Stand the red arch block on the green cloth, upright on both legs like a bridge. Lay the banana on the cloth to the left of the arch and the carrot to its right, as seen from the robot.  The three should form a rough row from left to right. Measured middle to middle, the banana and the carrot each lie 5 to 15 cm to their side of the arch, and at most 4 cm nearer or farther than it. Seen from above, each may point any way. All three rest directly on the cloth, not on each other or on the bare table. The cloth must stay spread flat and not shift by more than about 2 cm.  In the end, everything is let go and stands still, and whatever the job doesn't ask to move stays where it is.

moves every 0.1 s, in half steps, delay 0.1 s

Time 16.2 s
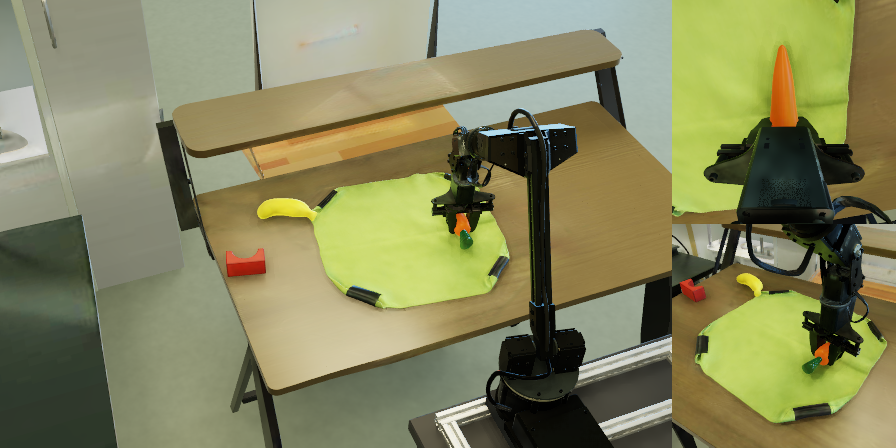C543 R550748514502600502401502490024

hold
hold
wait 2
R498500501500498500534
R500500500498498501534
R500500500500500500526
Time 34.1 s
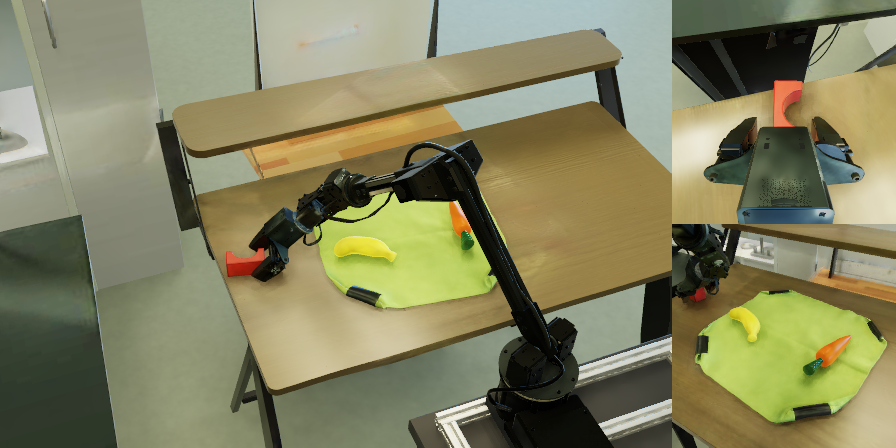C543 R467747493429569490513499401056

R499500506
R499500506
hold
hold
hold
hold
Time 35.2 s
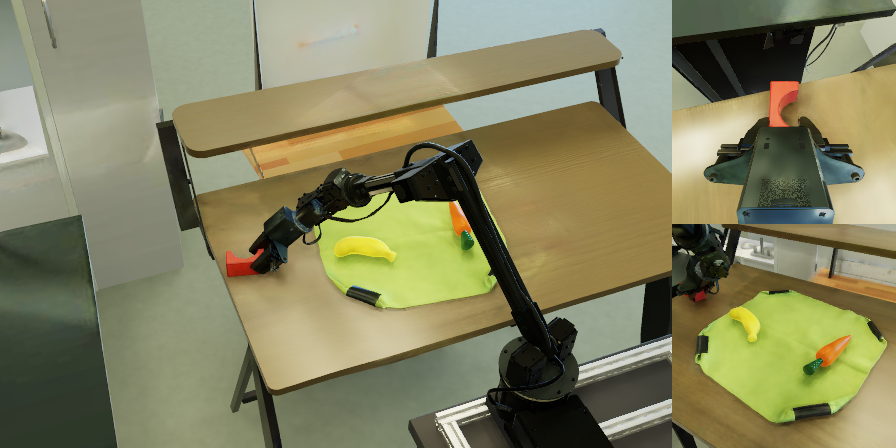C543 R467747494428569492512500401029

R500500500500500500473
R500490500
R500480500
R503460500499500493490
R506442501497500487490
R511442504499500477490
R519452505499500467490
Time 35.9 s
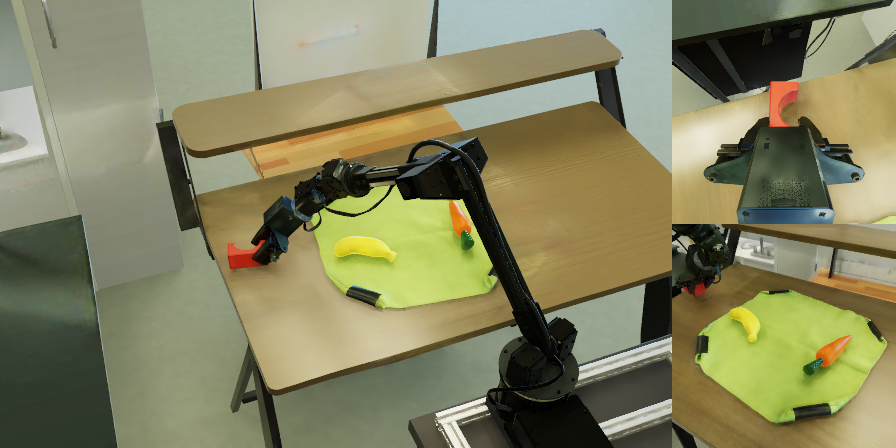C543 R468741495435575492508497400029

R531466506499500464490
R538474508501500463490
R550474511499502462490
R561472514498504463490
R569472521498506463490
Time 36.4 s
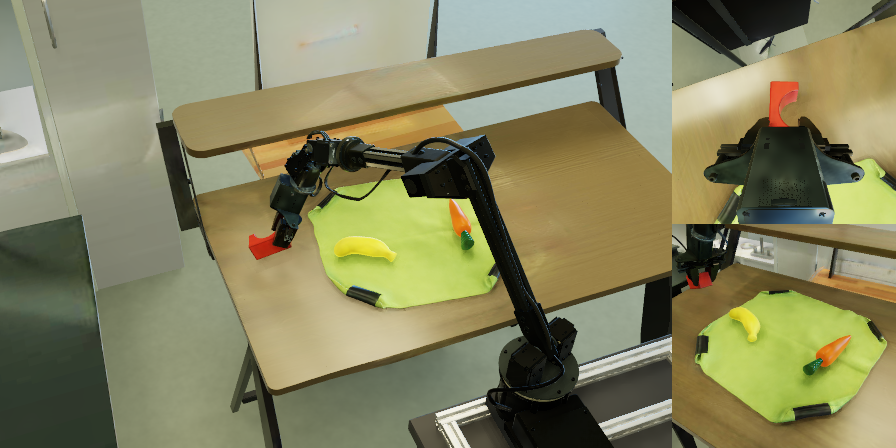C543 R478736496464593490506491401029

R572472521501506463490
R553478521502506477490
R555482520501506476490
R572482521500506466490
R554484518501506476490
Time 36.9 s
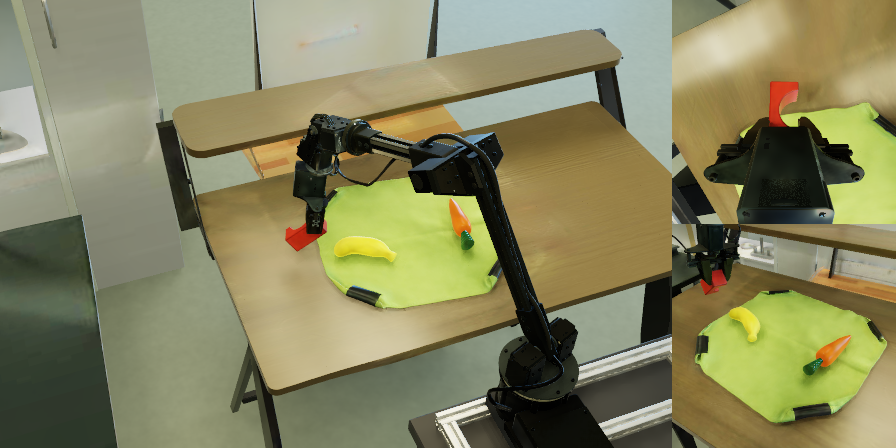C543 R492732498490599489502489401029

R555484520501508476490
R572486521502508465490
R554488518502506475490
R556490518501508476490
R573492520502508465490
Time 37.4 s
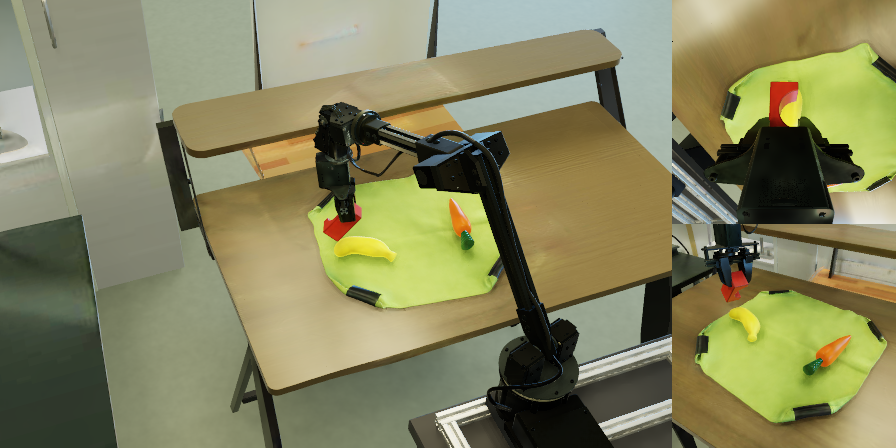C543 R504730502512599489496490401029

R554494515501506473490
R554494515501508473490
R566496518504508463490
R566500518503508459490
R560500516501510457490
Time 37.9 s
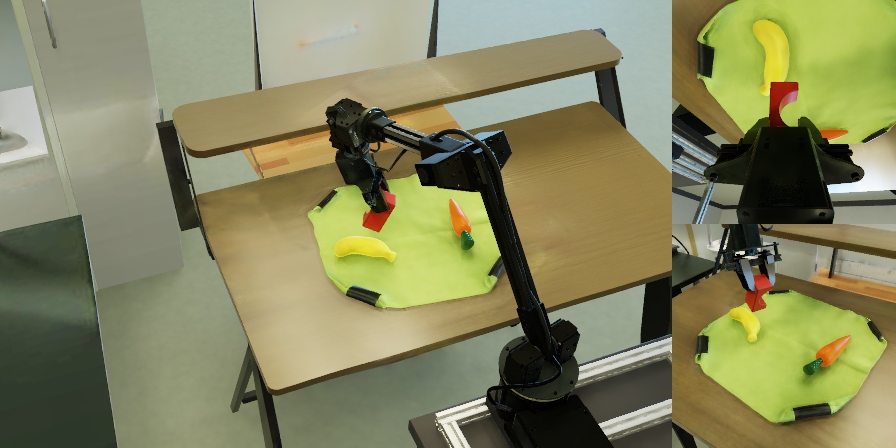C543 R518728506538592491491494401029

R546514512504510458490
R538530508504508458490
R523522502501504473490
R510522500499502486490
R508520501501502489490
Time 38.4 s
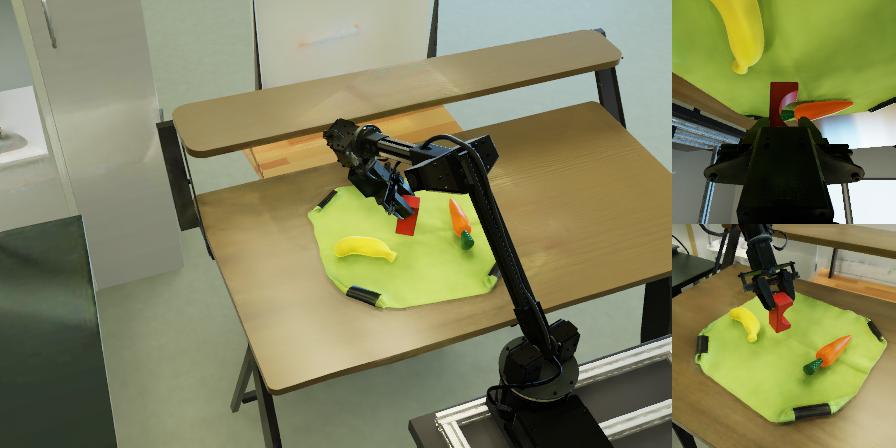C543 R527733508562578490485499401029

R510520502503502487490
R508520501501502489490
R506516501501502492490
R506508501502502493490
R504508502
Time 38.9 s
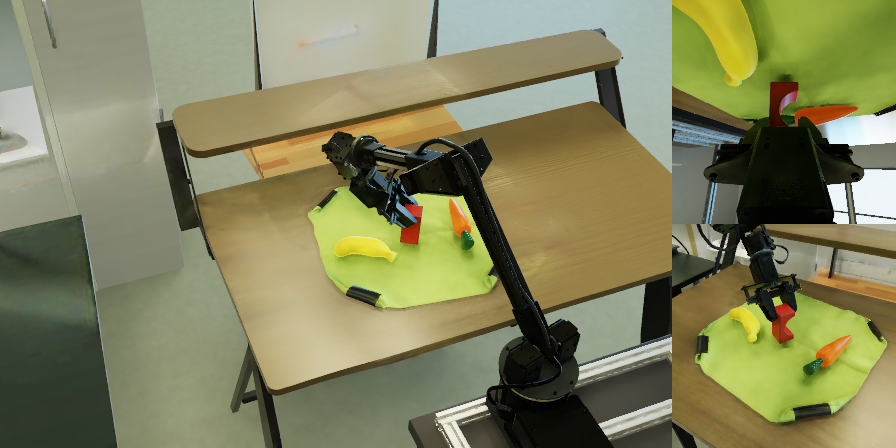C543 R529738508566574488483499401029

R503510503
R503510500
R501510502
R503504503
R503500503
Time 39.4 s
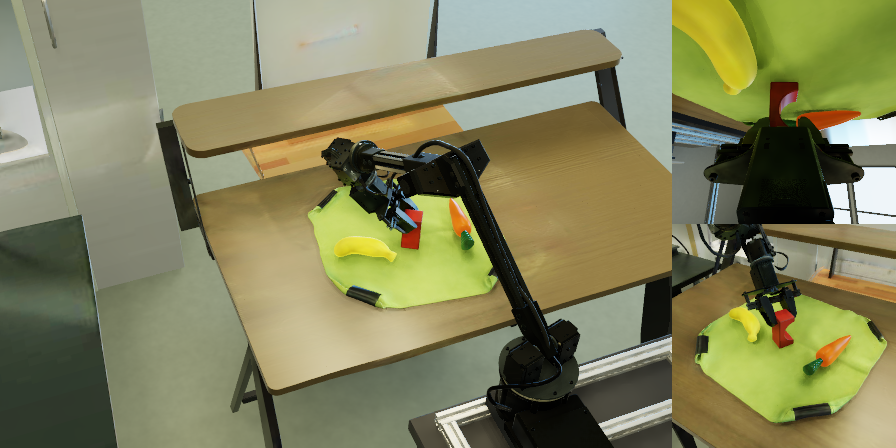C543 R529740508567573487482499402029

hold
R503500503
R503500503
R503500503
hold
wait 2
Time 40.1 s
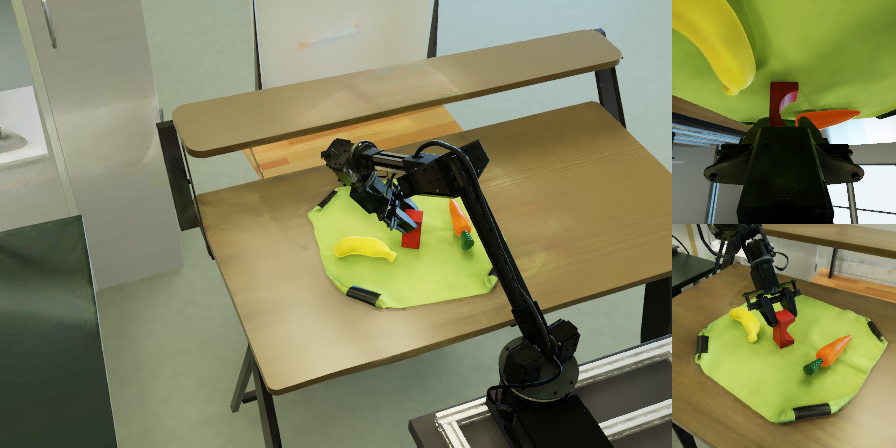C543 R529740508568572488483500402029

R500498500502500499529
R500498500500498500529
R500500500500500500523
R502500499500500500505
hold
hold
